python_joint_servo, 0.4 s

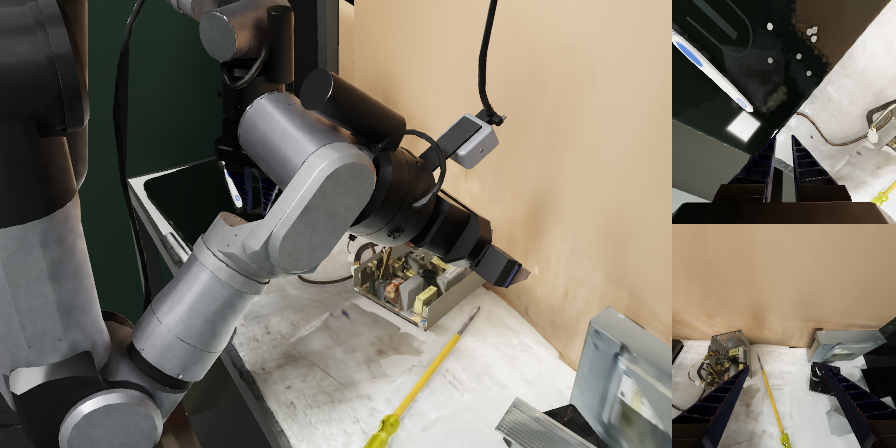R joints -10 -7 -6 -139 -13 86 -93, 440 -218 226, 81 12 -57, 14 -99 0, 103. L joints -58 59 -66 -107 71 77 -16, 320 183 70, 0 0 -100, 69 -73 0, 24. Camera 9 -743 716, 35 74 -57, 90 -43 0
right.servo_j([-0.179, -0.118, -0.107, -2.420, -0.230, 1.504, -1.616])
right.gripper.move(0.103)
left.servo_j([-1.018, 1.036, -1.150, -1.871, 1.240, 1.338, -0.277])
left.gripper.move(0.024)

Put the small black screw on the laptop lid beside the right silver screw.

left.servo_j([-1.092, 0.873, -1.208, -1.797, 1.209, 1.373, -0.135])
left.gripper.move(0.023)
